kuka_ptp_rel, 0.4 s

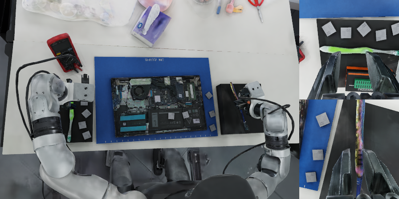R joints -41 -65 8 1 25 83 46, 305 -294 80, 40 13 -91, 30 -96 0, 14. L joints -85 78 -84 42 -29 -15 -86, 295 289 125, -2 -25 -97, -100 0 2, 34. Camera 150 200 858, 20 -20 -96, -3 -98 19

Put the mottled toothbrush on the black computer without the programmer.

R: PTP_REL {A1 -0.88, A2 -1.15, A3 -1.40, A4 9.73, A5 4.18, A6 -1.32, A7 -6.39}
R: GRIP(0.0)
L: GRIP(35.1)
